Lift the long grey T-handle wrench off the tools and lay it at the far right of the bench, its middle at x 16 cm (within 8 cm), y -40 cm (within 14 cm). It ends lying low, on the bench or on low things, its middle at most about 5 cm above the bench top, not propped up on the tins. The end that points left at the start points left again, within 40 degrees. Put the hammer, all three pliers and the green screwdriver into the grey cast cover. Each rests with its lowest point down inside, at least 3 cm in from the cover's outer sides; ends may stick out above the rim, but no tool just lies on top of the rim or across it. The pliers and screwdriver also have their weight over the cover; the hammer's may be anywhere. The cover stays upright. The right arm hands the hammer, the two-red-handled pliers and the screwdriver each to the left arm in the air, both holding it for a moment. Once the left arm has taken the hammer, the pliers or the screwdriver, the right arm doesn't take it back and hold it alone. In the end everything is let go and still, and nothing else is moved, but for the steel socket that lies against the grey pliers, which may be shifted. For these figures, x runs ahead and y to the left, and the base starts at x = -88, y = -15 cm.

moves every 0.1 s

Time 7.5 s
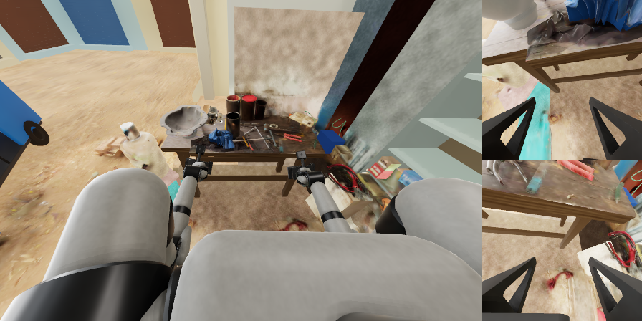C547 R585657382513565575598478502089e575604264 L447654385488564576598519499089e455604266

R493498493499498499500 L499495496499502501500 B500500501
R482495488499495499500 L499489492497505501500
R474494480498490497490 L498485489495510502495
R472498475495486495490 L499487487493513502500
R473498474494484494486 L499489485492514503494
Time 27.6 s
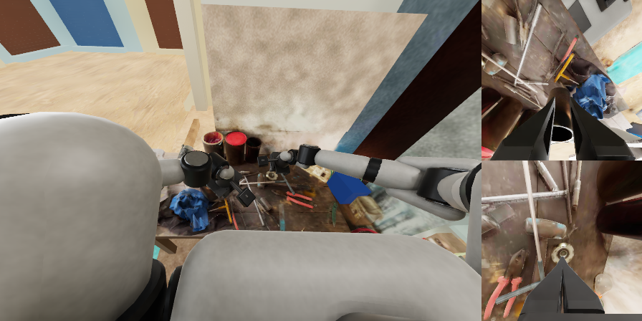C546 R542637362476594525489472595000e604555286 L491619318499600506433504425024e416542272

R496498500 Le499507498
R496497500 L501502498
R498498500 L500502498
R498499499
R498499500
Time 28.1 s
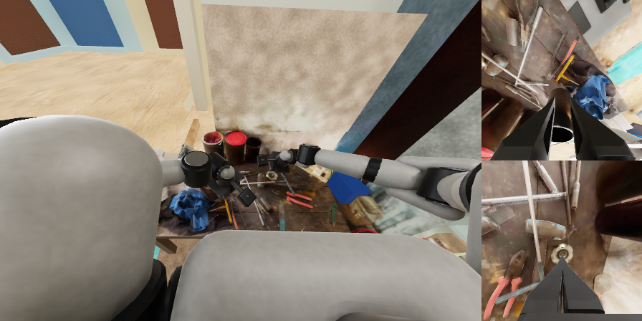C546 R542637362476594525489472595000e603555286 L492619318499600506433504426024e416543272

hold
hold
hold
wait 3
R496500497499500500514 L506506498
R493501494498499500507 L511512495
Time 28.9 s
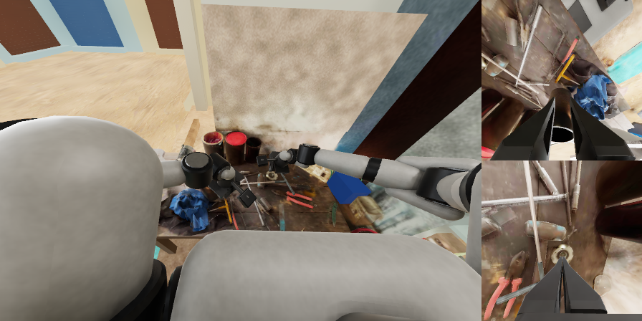C546 R540636362475594524489473595005e603555286 L493619318499600507432504426024e417545272

R488501490497499500510 L518520489500504500500
R487502489495499499500 L519524489500508501500e513507516
R485502486494499499512 L518525490501513502500e514502519
R483502486494499499510 L517520496503516503500
R485502486494499499512 L517518501505518502500
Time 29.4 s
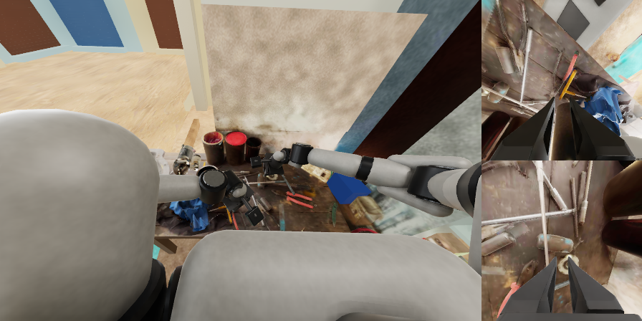C546 R533637357475596516487480597020e601556288 L501631312497600508420502441024e422550278

R483502485494498500507 L515524494502518502500
R485501486495499499505 L512525494502517502500
R487502488495499499500 L510521497502514502500e512504512
R489501490496499500500 L508517497501511502500e510502511
R494502493 L505512500502507501500
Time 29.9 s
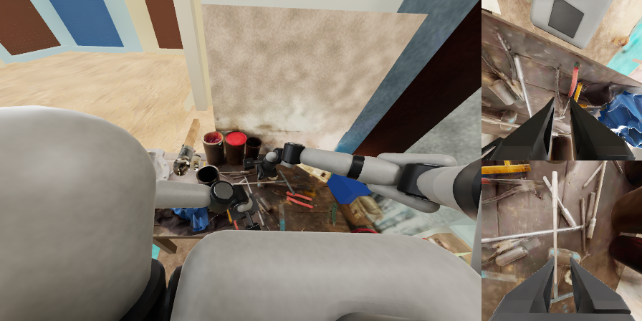C546 R526637352474596509485487598025e598557290 L506641309495599511408500462024e427554283

R498503493498500498500 L504510503502503500500
R496502493 L502511499
R495501495498500499500 L502510498500502500500
R497501496 L503509497
R498502495498500499500 L503510497
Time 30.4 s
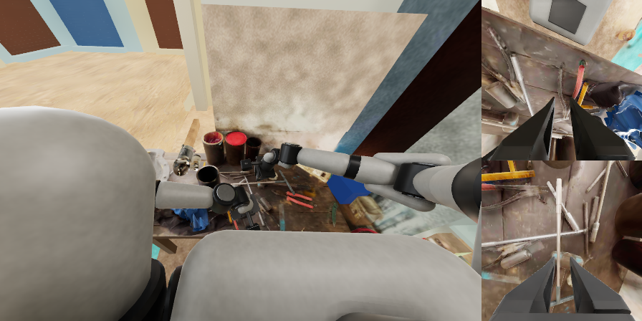C546 R524637351475597507484489598025e596557291 L506645311495599513406500465024e428556284

R499502495 L503510497500502500500
R498502495 L502508497
R500502497 L501504498
R501502497 L501502499
R501502497 L501502499
R501502498 L501502499
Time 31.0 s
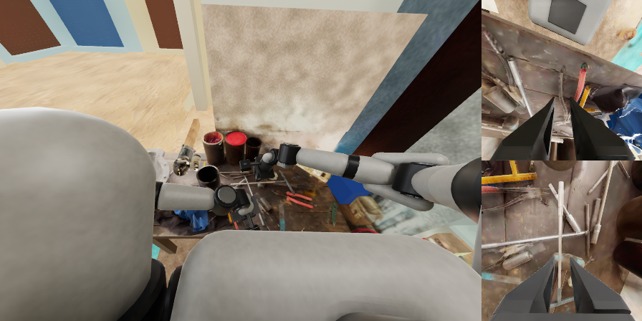C546 R523637350475597506484490598025e596557291 L507647310495599514406500466024e429557284

R502502498 L501502499
R501501499 L500502498
hold
hold
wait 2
R498509500
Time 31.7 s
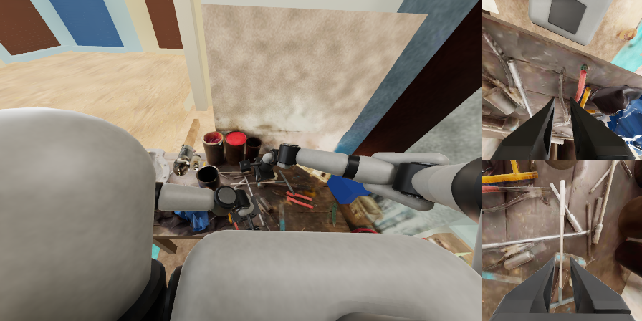C546 R523637349476597505484491598025e596557292 L507647310495599513406500466024e429557284

R496516500499501500500
R496515499
R498515499
R498512502
R497512501
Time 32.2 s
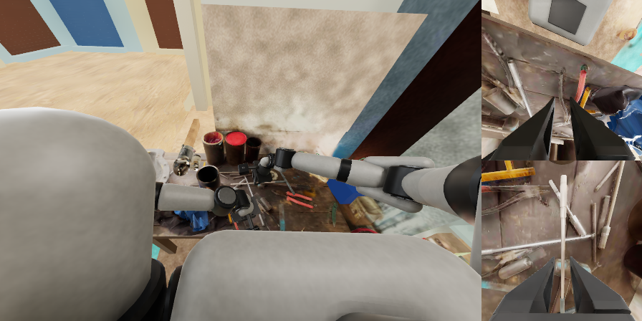C546 R522643349476597504485493599025e593561292 L507647310495599513406500466024e429557284

R496510501
R497510501
R499510501
R498510500
R498509500
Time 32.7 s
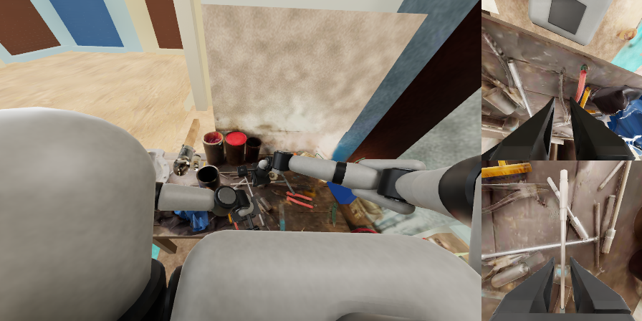C546 R521647349476597504485493599025e592563292 L507647310495599513406500466024e429557284

R498506500501500500474
R500503501501500500474
R501502501501500500487
R501502501500500500493
R501502501500500500493
R501502501500500500493
R501502501
R501502500
R501502500
R501502500
R501502501
R501502501
R501502500
R501502500
R501491500
R502481501
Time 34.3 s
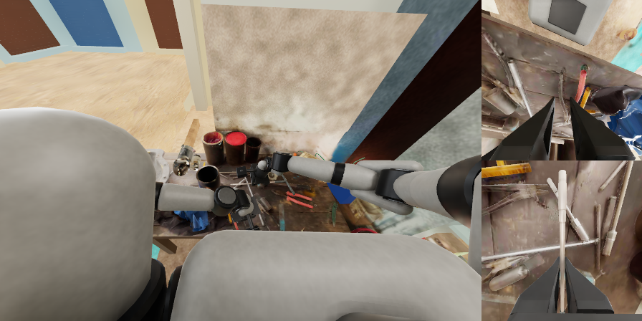C546 R519646349475597504485492599008e591563293 L507647310495599513406500466024e429557284

R501469507502500499493
R502462516505501498493
R502470526507501498493
R501481532507501498493
R502491538507501498493
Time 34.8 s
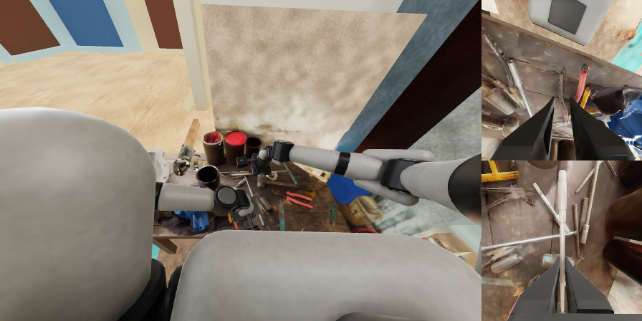C546 R521636358479597512486485598008e591558295 L507647310495599513406500466024e429557284

R498493541508500498493
R496497539508500499493
R496501537507500499493
R496500524505500500493
R496507515504500500493
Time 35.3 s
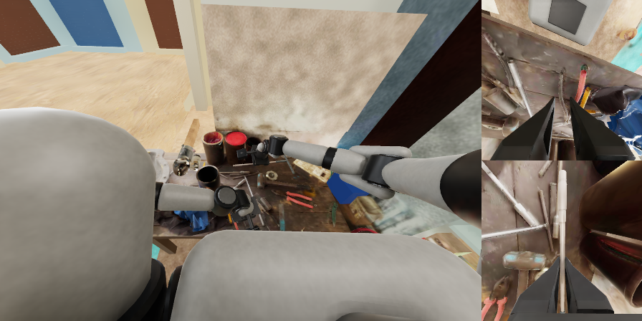C546 R522638373483596522486476596008e584560299 L507647310495599513406500466024e429557284

R496514511504500499493
R497517512505501499493
R497508508503500500493
R497505505
R498504505
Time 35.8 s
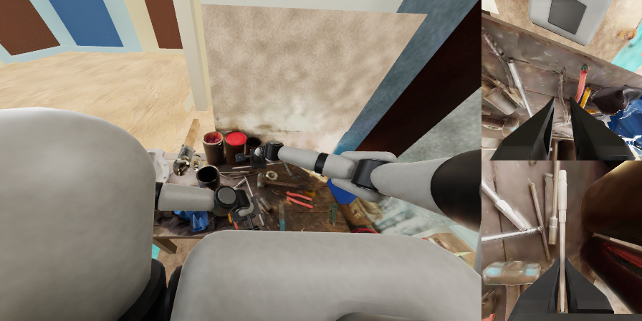C546 R522645375484596525485473595008e581564299 L507647310495599513406500466024e429557284

R498506505
R498506503
R498504504
R498502505
R499502505
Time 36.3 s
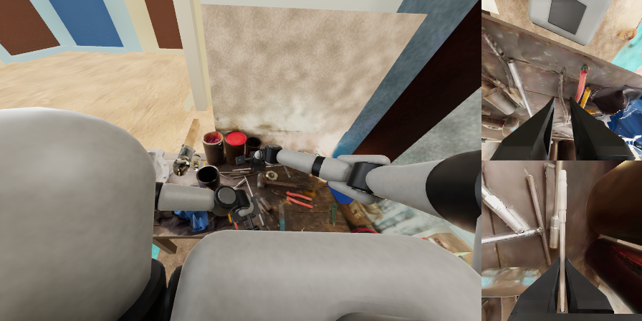C546 R522649375484596525485473595008e579566299 L507647310495599513406500466024e429557284

R498503504
R498500504
R498497505
R498495505
R498496505
R499496504
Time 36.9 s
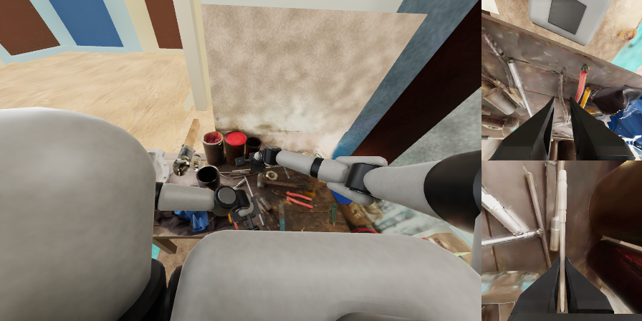C546 R521651375484596525486473595008e578567299 L507647310495599513406500466024e429557284

R499496504
R499496503
R500497503
R500498502
R500498502
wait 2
